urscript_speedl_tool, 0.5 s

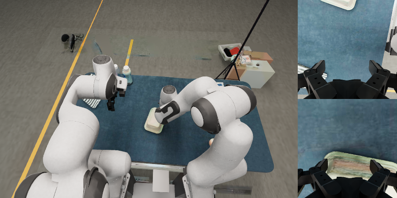R 105 1072 547, -1 100 1, -17 1 -99, 85. L -198 808 497, -3 100 -1, -3 -1 -100, 85. Camera 1112, 0 84 54, 100 0 0

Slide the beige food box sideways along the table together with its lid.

speedl(in_tool([0.001, 0.001, 0.000, 0.00, 0.00, 0.00]), a=5) # right
rq_move(0) # right
speedl(in_tool([0.000, 0.000, 0.000, 0.00, 0.00, 0.00]), a=5) # left
rq_move(0) # left
